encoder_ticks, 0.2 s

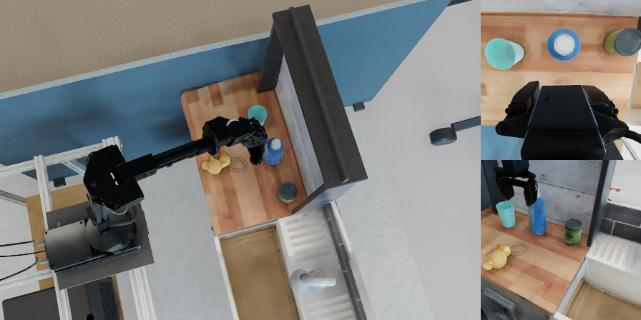R joints 14 14 8 0 56 14, 355 83 130, 12 -1 -99, -1 -100 0, 50. Camera 245 -163 1109, 8 22 -97, 96 -29 1
2203,2210,2140,2051,2690,2203,50

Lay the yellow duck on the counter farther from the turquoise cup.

2224,2170,2239,2055,2652,2217,51
